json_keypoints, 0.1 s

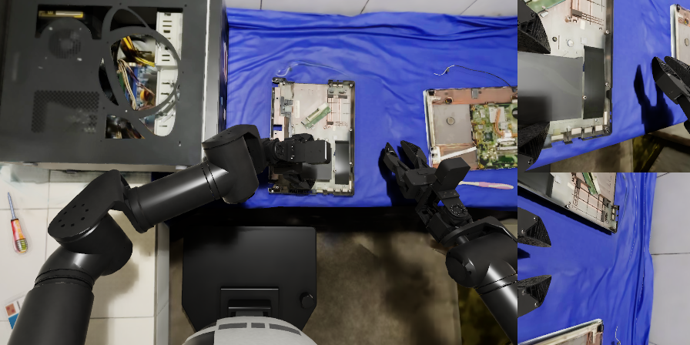R 445 -395 57, 78 11 -61, 14 -99 0, 36. L 394 -178 33, -1 -64 -77, -100 2 -1, 86. Camera 301 -1 843, 8 -3 -100, 1 -100 3
{"right": {"points": [351.2, -408.1, 130.6, 441.3, -366.9, 57.2, 449.1, -422.5, 57.1]}, "left": {"points": [395.2, -100.8, 125.1, 341.4, -177.1, 33.0, 447.0, -179.1, 33.6]}}

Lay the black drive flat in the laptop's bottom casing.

{"right": {"points": [351.3, -408.1, 130.6, 441.3, -366.3, 57.4, 449.4, -422.6, 57.3]}, "left": {"points": [395.9, -100.1, 112.4, 360.9, -176.4, 20.7, 426.1, -178.2, 20.5]}}
